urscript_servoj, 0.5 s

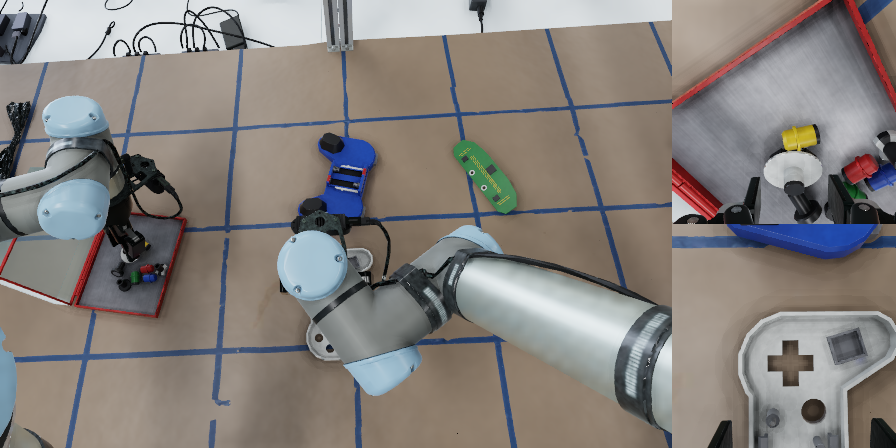R joints 126 -68 116 -148 -97 34, 407 36 48, 21 0 -98, 0 -100 0, 87. L joints -77 -113 -110 -57 104 53, 505 420 38, -23 20 -95, -67 -74 1, 48. Camera 171 -12 823, 42 4 -91, -3 -100 -6
servoj([2.1932, -1.1861, 2.0271, -2.5878, -1.7008, 0.6006]) # right
rq_move(1) # right
servoj([-1.3469, -1.9723, -1.9263, -1.0018, 1.8220, 0.9316]) # left
rq_move(116) # left

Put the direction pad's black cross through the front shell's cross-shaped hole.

servoj([-1.3480, -1.9754, -1.9282, -0.9960, 1.8250, 0.9303]) # left
rq_move(231) # left
